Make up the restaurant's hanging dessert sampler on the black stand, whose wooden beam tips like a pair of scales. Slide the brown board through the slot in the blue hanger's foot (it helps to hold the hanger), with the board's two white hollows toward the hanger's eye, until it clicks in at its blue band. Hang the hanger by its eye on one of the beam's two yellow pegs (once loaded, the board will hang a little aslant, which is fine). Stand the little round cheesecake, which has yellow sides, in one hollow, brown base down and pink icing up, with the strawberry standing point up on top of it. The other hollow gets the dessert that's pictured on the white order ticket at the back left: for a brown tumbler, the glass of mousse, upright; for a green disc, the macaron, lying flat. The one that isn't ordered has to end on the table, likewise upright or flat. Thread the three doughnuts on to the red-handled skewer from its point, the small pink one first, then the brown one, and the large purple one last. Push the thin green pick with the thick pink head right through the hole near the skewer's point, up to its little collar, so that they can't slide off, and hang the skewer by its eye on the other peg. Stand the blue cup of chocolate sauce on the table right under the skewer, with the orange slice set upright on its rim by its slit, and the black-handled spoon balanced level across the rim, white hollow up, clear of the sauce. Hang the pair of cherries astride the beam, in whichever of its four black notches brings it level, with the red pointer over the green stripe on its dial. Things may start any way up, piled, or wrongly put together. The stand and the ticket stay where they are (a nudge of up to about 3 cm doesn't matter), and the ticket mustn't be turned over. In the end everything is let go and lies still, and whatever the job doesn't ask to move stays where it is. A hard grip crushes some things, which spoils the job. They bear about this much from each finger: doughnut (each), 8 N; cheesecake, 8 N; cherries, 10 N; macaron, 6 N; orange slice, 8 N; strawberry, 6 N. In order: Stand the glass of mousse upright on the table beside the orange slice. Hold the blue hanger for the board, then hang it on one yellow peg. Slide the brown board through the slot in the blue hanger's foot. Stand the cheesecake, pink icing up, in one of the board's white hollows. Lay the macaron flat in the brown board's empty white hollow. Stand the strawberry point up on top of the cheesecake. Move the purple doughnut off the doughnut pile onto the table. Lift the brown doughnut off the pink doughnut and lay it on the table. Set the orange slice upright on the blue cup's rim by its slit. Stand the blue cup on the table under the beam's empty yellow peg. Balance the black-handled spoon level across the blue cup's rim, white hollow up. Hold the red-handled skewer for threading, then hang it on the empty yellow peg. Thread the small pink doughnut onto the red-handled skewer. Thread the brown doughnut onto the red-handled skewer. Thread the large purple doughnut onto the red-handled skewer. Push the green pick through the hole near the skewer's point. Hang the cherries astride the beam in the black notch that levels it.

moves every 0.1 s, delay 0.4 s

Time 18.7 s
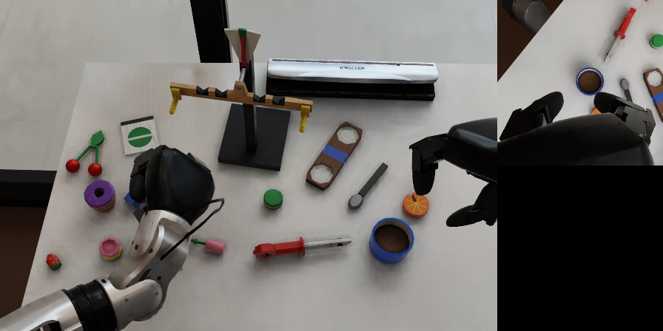C559 R542645326466591476443501582036e565615270 L459668341457587526553501585031e433634283

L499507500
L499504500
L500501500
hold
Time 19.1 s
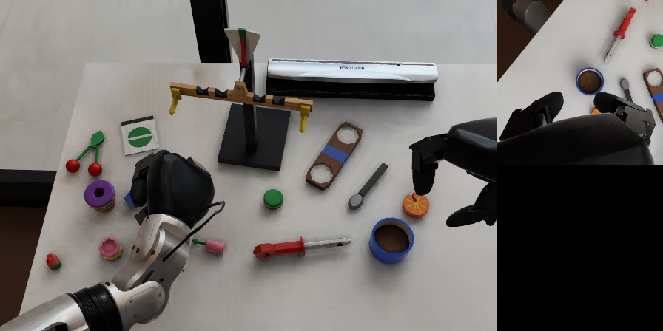C559 R542645326466591476443501582036e565615270 L458670342457587526554501584031e434635282

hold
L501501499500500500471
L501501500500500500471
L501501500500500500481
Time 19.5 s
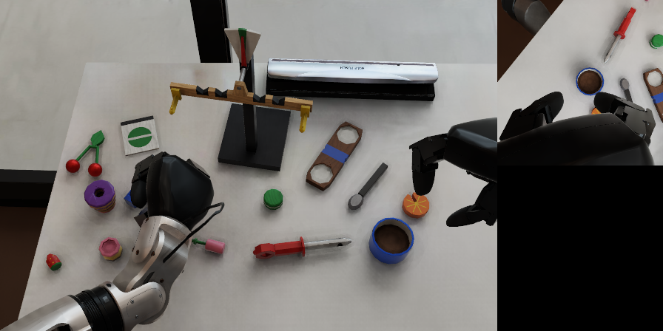C559 R542645326466591476443501582036e565615270 L458671342457586527553500585031e435635282

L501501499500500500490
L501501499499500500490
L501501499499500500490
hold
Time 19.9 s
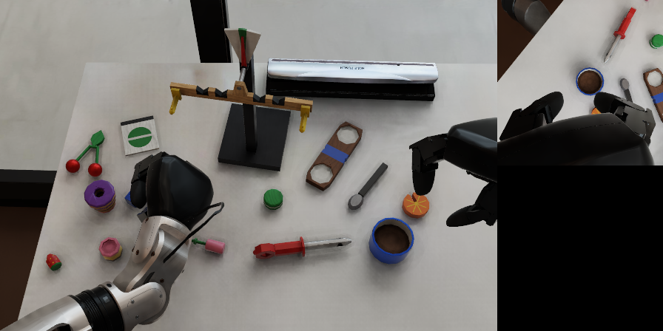C559 R542645326466591476443501582036e564615270 L458671342458587527553500585014e435635282

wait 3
R496509511496501495515 L500491498
R492519522492501489515 L499481497
R494521519491501488513 L500480498
R494526514494500487509 L500479497497499495490
R491527515499498486507 L498480493490496490490
R485526519507496486506 L496479489486494485490
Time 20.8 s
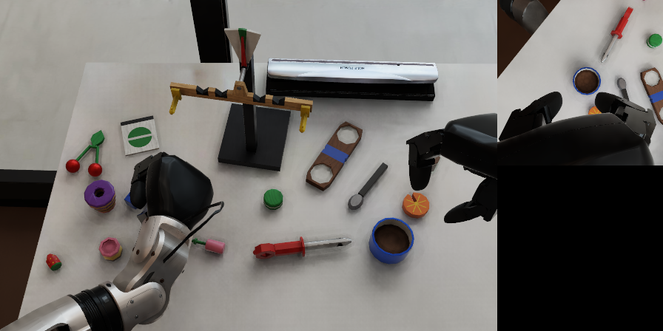C559 R540646331469592475443503582042e563616274 L457670340457587523552503585014e434634282

R486525519512494486505 L496480488485494484490
R485523518515493486505 L496481487485494484490
R483522518517492486500 L496481487485494484490
R482519517518492486500 L496481487486493484490
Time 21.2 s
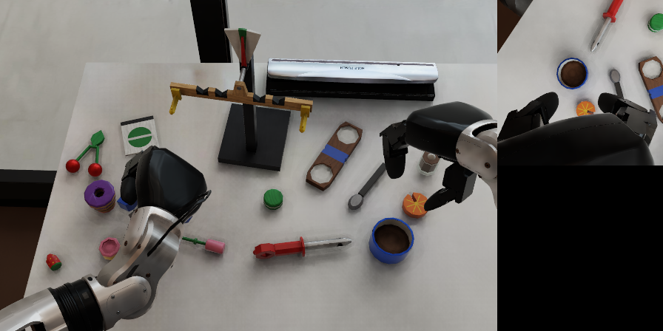C559 R537653336481594472443513581047e558618281 L457665338462591514550507586014e429631282

R480517517518491487500 L495481487485493485490
R478513514518491487500 L494482486485493485490
R476510512518491486500 L494482486485493485490
R474504509518491486500 L494482486485493484490
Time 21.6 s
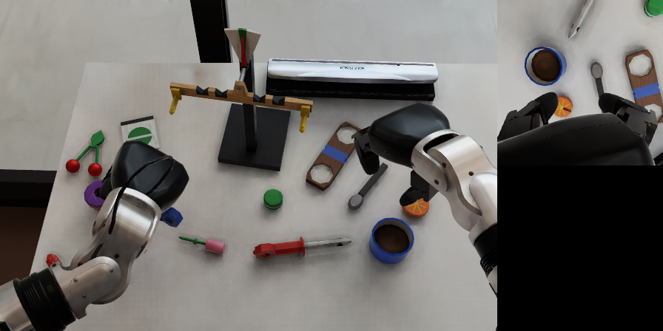C559 R532663343500600491438507578048e553622284 L455660331481598489545519587014e424627281

R472502507517491486500 L494482486485493484490
R470498504517491486500 L495483488485493485490
R469496503518490486500 L497483490485493485490
R467493502518490486500 L499484494485492485490
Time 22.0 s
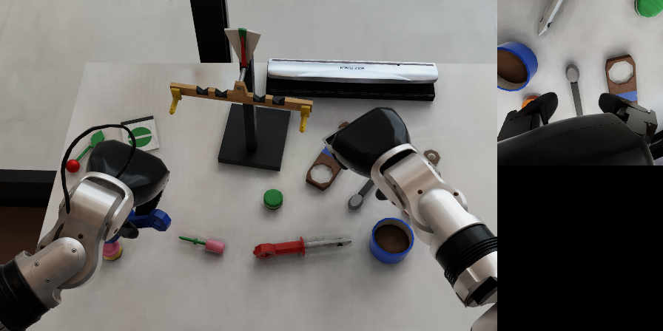C559 R525666347513599510432502573048e549626285 L453655326496595470542529586014e420624280

R467493501518490486500 L499484497485491485490
R466493501518490486500 L502484500485491485490
R466492502518490486500 L505485502484492485490
R477494502512493490500 L503489503490494490490
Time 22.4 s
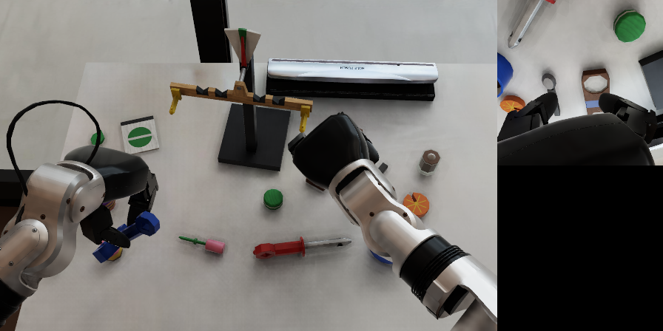C559 R516666349526592530425499566048e544629286 L452651321515586451542539582014e418622279

R489496501507497494500 L503489504490494490490
R494498500503498498500 L505488505488493489490
R493498500 L508486506485492486490
R493498499 L507487505484491485490
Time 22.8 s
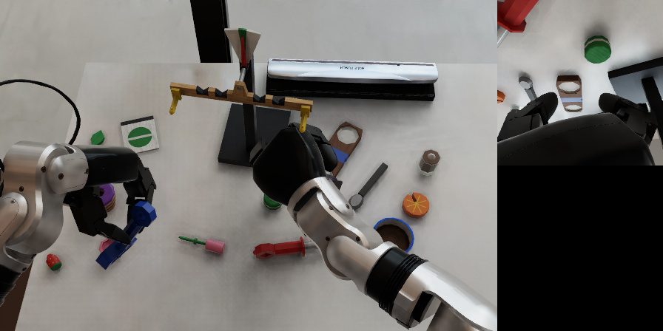C559 R506664349534580550418499558048e539631286 L454647320532571437543549576014e420621281

R493498499 L507487505485491486490
R494498499 L506488505487492488490
R496499500 L505489505490493490490
R498499500 L504490504491494491490
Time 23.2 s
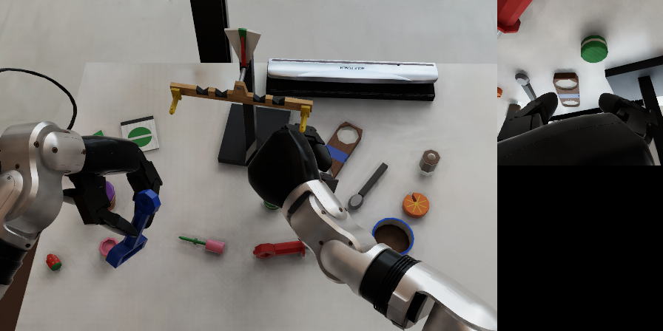C559 R505664350536577553418500557048e538632287 L457644320544554428545556570014e422621285

L504490504491494491490
L504489505491494491490
L503490505493495492490
L501493504496496495490e498493503
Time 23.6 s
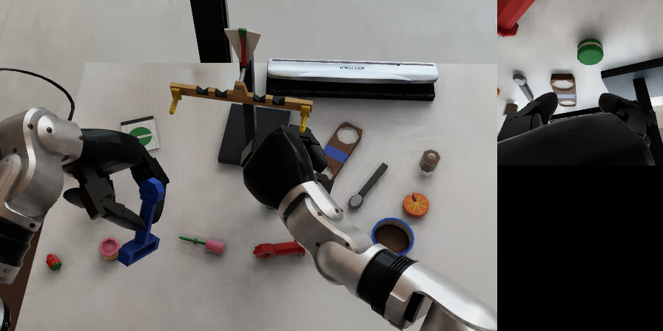C559 R504664350536576554417500556048e538632287 L459642321555535424548561563014e425621287

L500495503499497498490e496493501
L500496503
L500497503
L499496503
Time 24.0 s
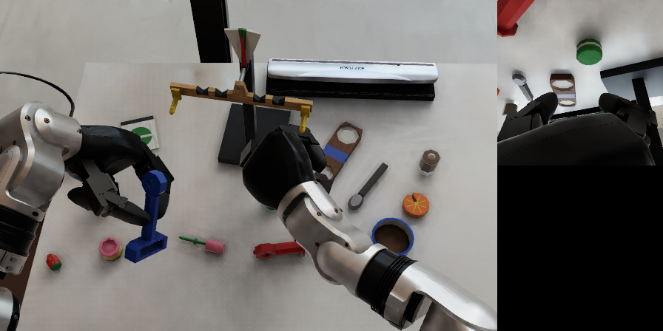C559 R504664350536576554417499556048e538632287 L461640322561522424551563559014e426621289

L498497503
L499497502
L500498501
hold
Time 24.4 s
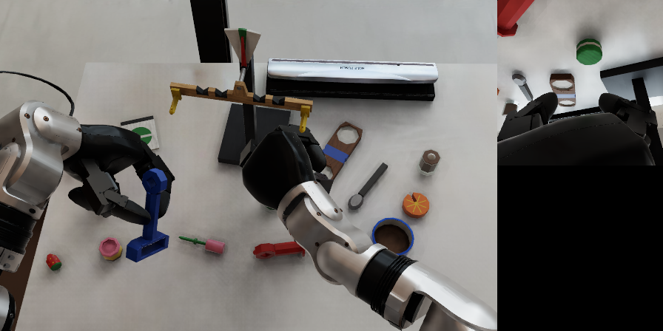C559 R504664350536576554417499556048e538632287 L461640322562521424550563559014e426620289

hold
hold
R511500500500500500496
R522500500
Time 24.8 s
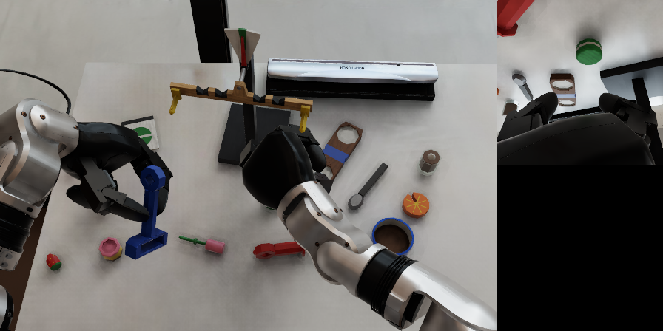C559 R504664350536576554417499556048e538632287 L461639322563521425550563559014e425619289

R518501499
R511506500
R508511502
R509511502
R506512501
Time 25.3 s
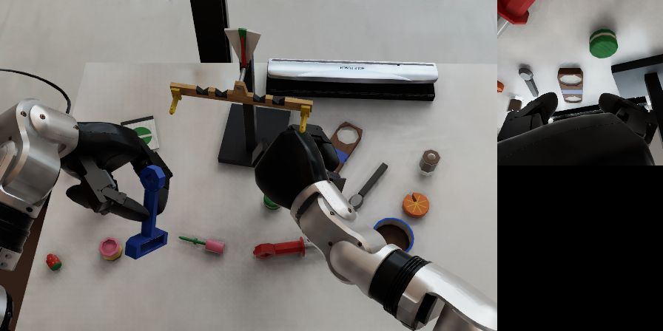C559 R509663350537575555417500556048e541631286 L461639322563521425550563560014e425619289

R502513501
R503514501
R504512501
R503511501
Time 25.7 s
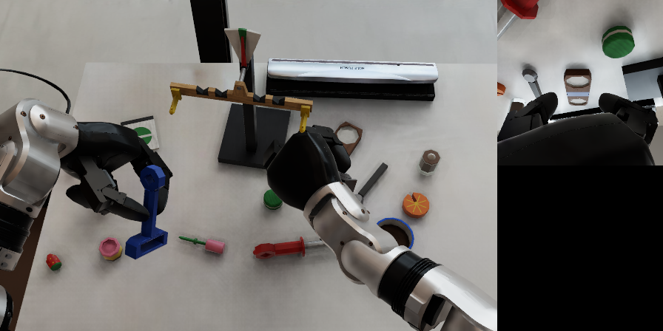C559 R511665350536575555417499555048e542631285 L461639322563521425550563560014e425619289

R502511501
R503511501
R503509501
R502506500
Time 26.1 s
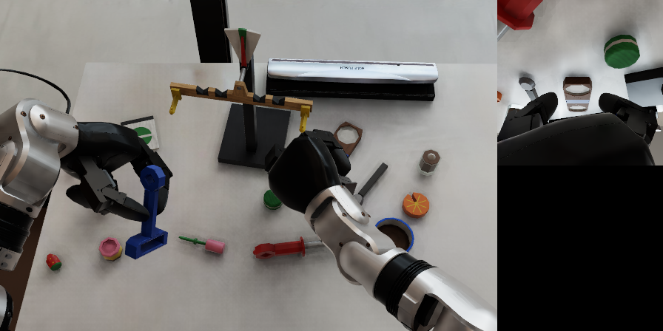C559 R512669351536575555416499555048e540632285 L461639322563521425550563560014e425619289

R501503500
hold
R500502499
hold
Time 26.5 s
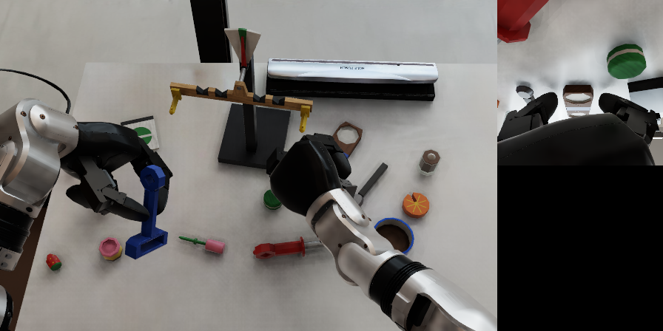C559 R512672352536575555416500555048e538633285 L461639322563521425550563560014e425619289

hold
hold
hold
hold
R500502500
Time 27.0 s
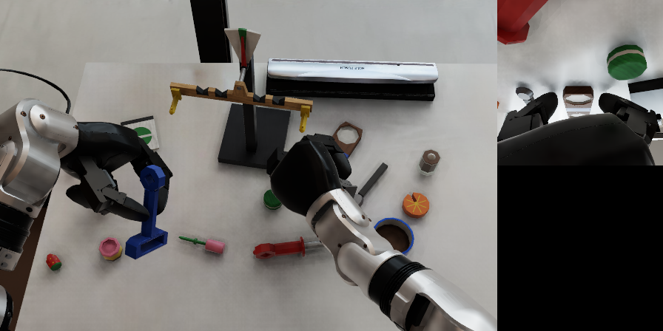C559 R512672352536576555417499555048e538633285 L461639322563521425550563560014e425619289

hold
hold
hold
hold
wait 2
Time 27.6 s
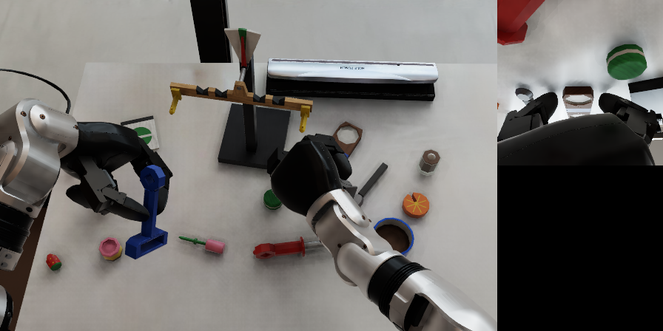C559 R512672352535576555417499556048e538633285 L461639322563521425550563560014e425619289

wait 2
R500501499499500499472
R500501499499500499472
R499501499499500499480
R499501499499500499489
R498501499499499500490
R499501499500499500490
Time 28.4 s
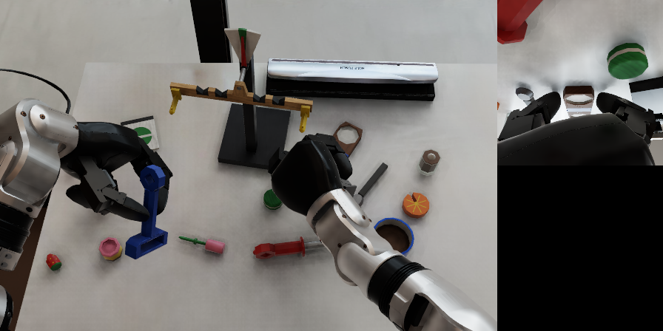C559 R513672352536576554417499556034e538633286 L461639322563521425550563560014e425619289

hold
hold
hold
hold
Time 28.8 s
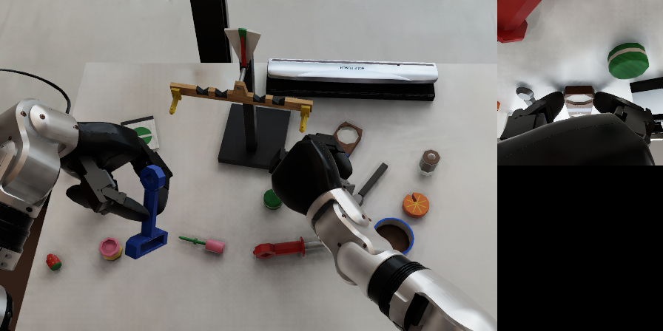C559 R513672352536576554417499556034e538633286 L461639322563521425550563560014e425619289

R497488494
R495476488
R492466481499495503490
R491462478500489506490
R491468480499488507490
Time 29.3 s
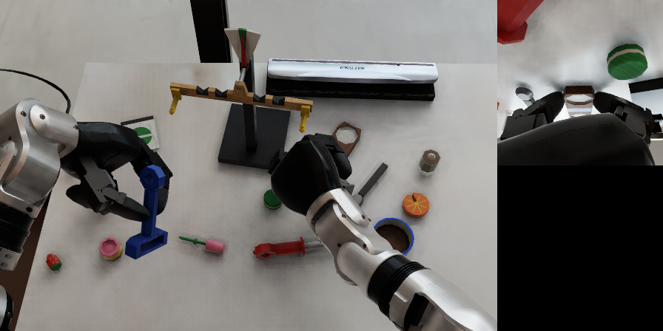C559 R513672351536576554417500556034e539633285 L461639322563521425550563560014e425619289

R491469479499488508490
R492468477498488509490
R494469477499488508490
R493468476499487509490 Le497495500
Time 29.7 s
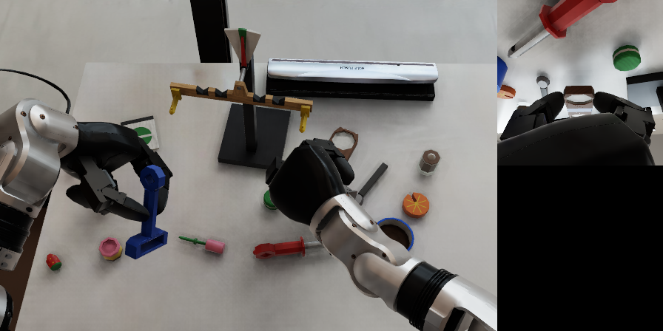C559 R511664344530579554413501549034e547630282 L461639322563521425550563560014e425619289

R492467475498487509490 Le496494500
R493470478498488509490
R491471477498486510490
R491471476498484510490
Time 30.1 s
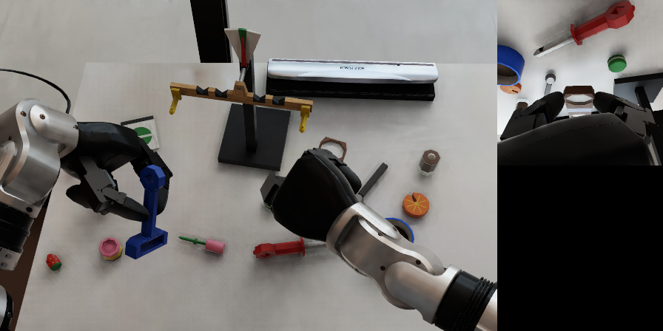C559 R508655333514584553406495533034e556624278 L460639322563522426550562560014e425619289

R489474477497482511490
R487478479496481511490
R487484485496481511490
R487487489496481511490
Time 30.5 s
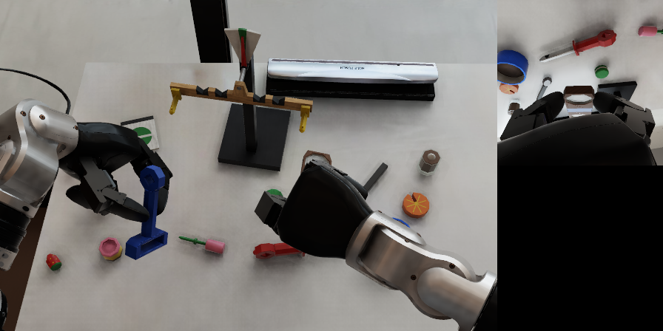C559 R506648325499587550402488518034e561619275 L461639322563521425550563560014e425618289

R488491492496481511490
R489494492495482510490
R488495492494482510490
R488495492494482510490
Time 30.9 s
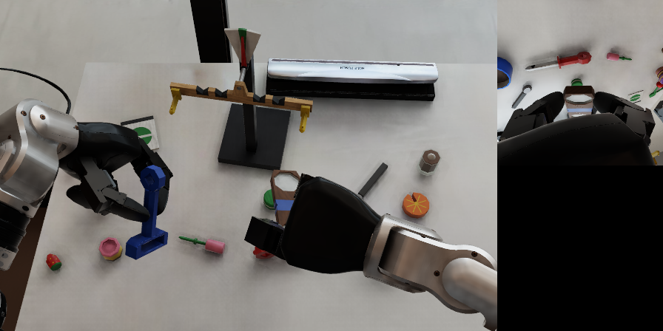C559 R500642316474588540404475492034e563614275 L461639322563521425550563560014e425618289

R489495492494482510490
R489495492494482510490
R489495492495482509490
R489495492495482509490
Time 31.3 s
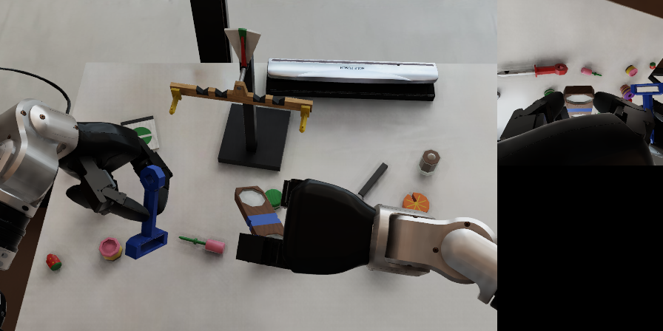C559 R496640312458586527410464474034e562614278 L461639322563521425550563560014e424618289

R490495494496484509490
R492496496496486508490
R494496498497489506490
R497496501498494504490
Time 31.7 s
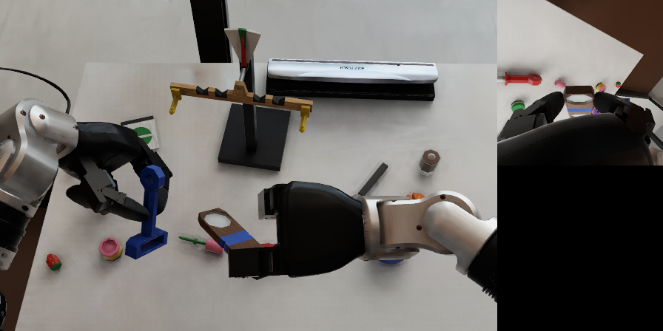C559 R491639307443582508424452456034e558615283 L461639322563521425550563560014e424618289

R497496501499496504490
R495495501499495505490
R493494500499493505490 Le497495500
R494495501499493505490 Le497495500
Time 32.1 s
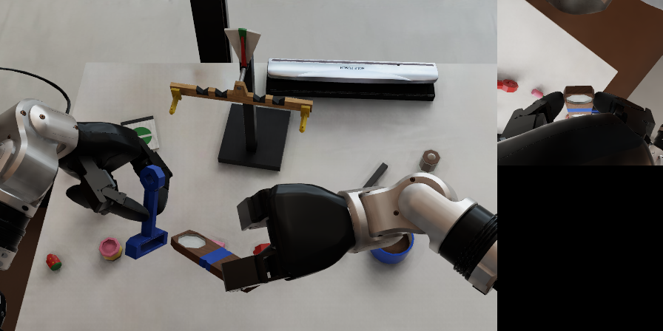C559 R487639304437577492438443446034e553617288 L461639322563521425550563560014e424618289

R496495501499495505490
R498496503500499503490
R499495505
R499495505
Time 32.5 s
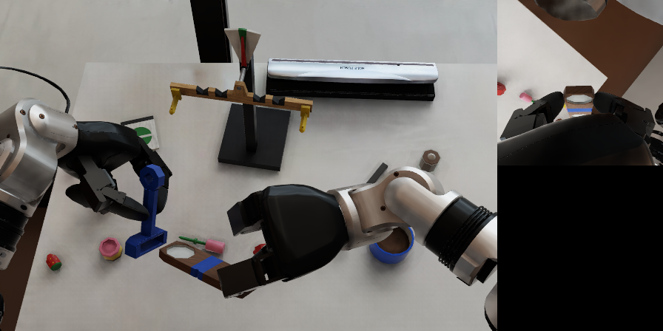C559 R485639302435574483445439443034e550618290 L460639322563522425550563560014e424617289

R499495506
R499495506
R499495505
R499495504
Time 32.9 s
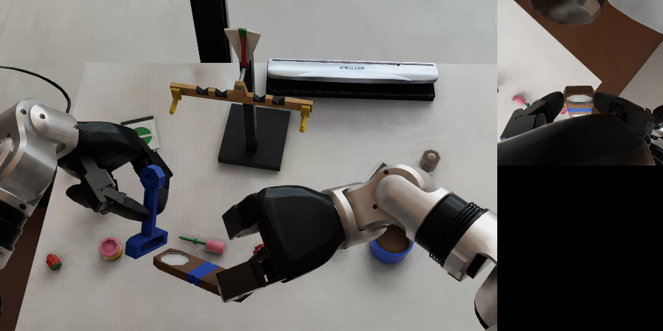C559 R485639302435573480449437441034e549618291 L461639322563521425550563560014e424617289

R499495504
R499497503
hold
hold
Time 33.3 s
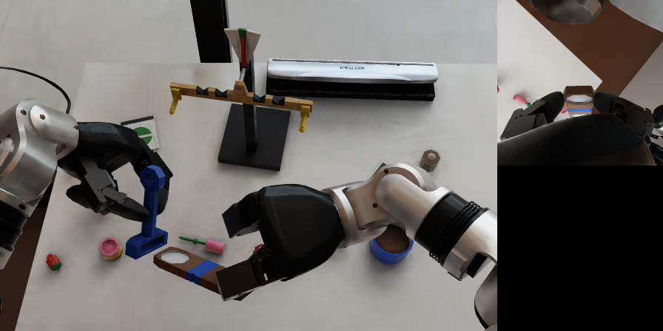C559 R485638302434573480448437441034e549618291 L461639322563521425550563560014e424617289

hold
hold
R498502502499499500490
R497503504
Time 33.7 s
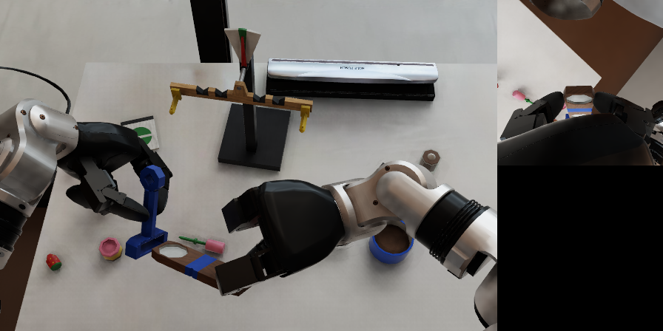C559 R485637303433572481449437442034e548618292 L461639322563521425550563560014e424617289

R496505504
R497505502498499499490
R499504500
R500503499
R500502498
R500502498
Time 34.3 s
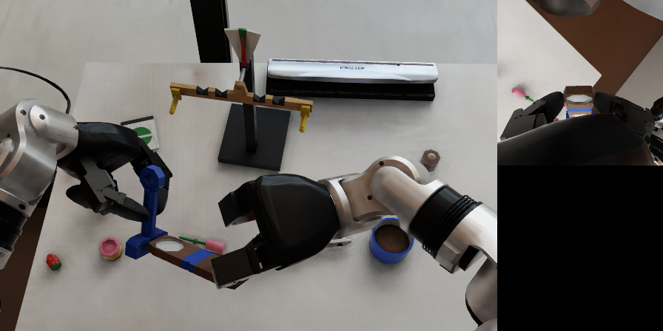C559 R483638305432571481449436442034e547618293 L461639322563521425550563560014e424617289

R500502498
R500501498
hold
hold
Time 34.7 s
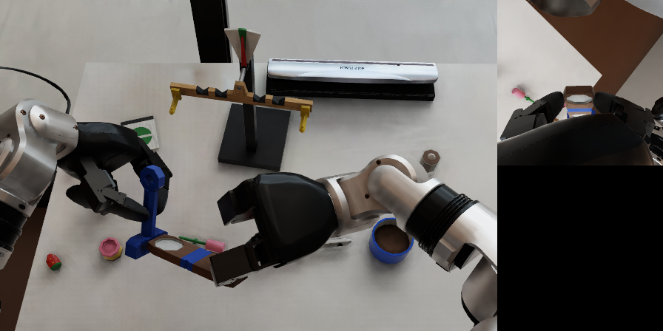C559 R483638305433571480449436443034e546618293 L461639322563521425550563560014e424617289

hold
hold
R500500500499501500490
hold
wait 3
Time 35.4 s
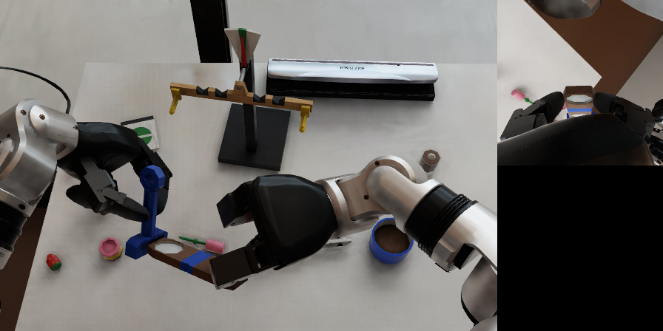C559 R483638305433572480449436442034e546618293 L461639322563521425550563560014e424617289

R498501502
R495501503
R493502504
R493502505
R496502504
R498502502
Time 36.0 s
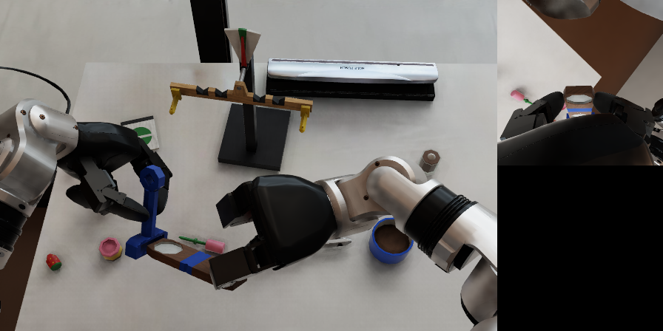C559 R483638305433571479449435443034e546618293 L461639322563521425550563560014e424617289

hold
hold
hold
R497501502
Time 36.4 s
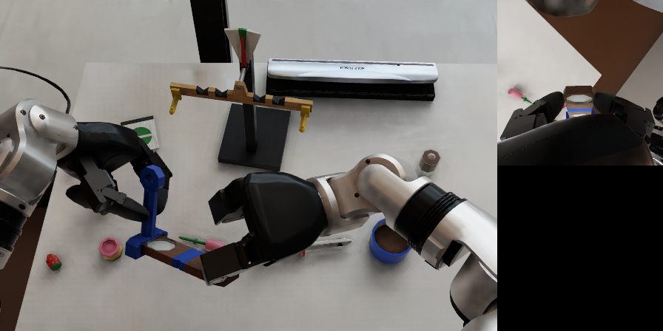C559 R481639306433571479449435444034e544619294 L461639322563521425550563560014e424617289

R495502503
R493502504
R493503504500499500490
R488504507
R485505509
R489504507
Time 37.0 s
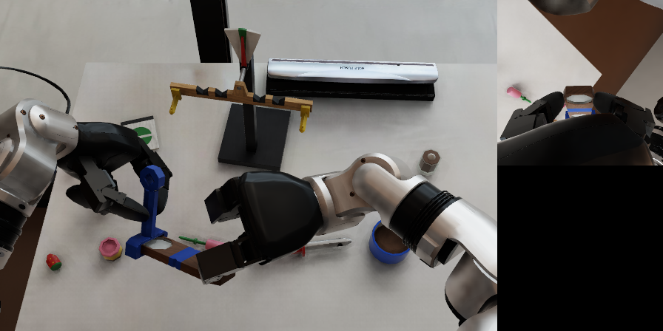C559 R479639306433571479449435443034e542619295 L461639322563521425550563560014e424617289

R491504507
R490503506
R490503507
R493502505
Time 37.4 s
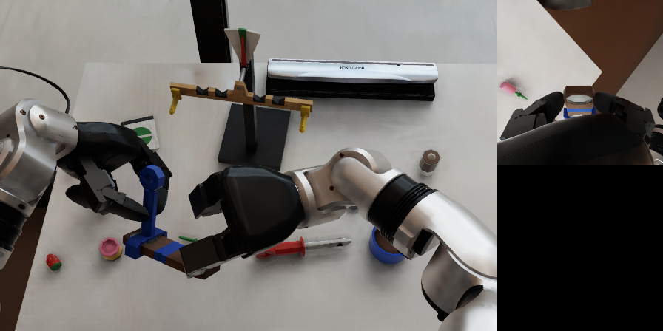C559 R475641309433571479450435443034e537619297 L461639322563521425550563560014e424616289

R494502504
R493502504
R495502504
R495502504
